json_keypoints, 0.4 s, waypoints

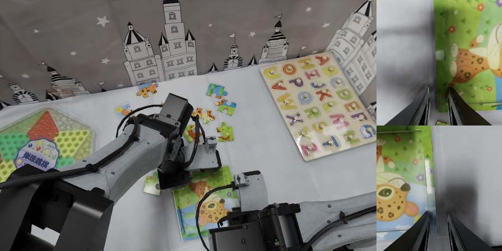R 83 -81 19, 38 -4 -92, -8 -100 1, 26. L 207 31 16, -4 -22 -98, -100 7 3, 26. Camera 7 67 684, 43 -11 -90, -25 -97 0
{"right": {"points": [36.7, -76.1, 129.4, 84.5, -58.5, 18.4, 80.9, -103.8, 19.0]}, "left": {"points": [211.8, 57.5, 132.9, 184.2, 32.8, 16.5, 229.8, 29.8, 15.3]}}

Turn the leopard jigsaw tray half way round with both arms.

{"right": {"points": [53.0, -71.2, 166.1, 100.3, -52.5, 54.8, 95.7, -99.9, 55.1]}, "left": {"points": [225.9, 58.3, 166.5, 198.6, 32.3, 50.2, 245.7, 29.9, 49.2]}}
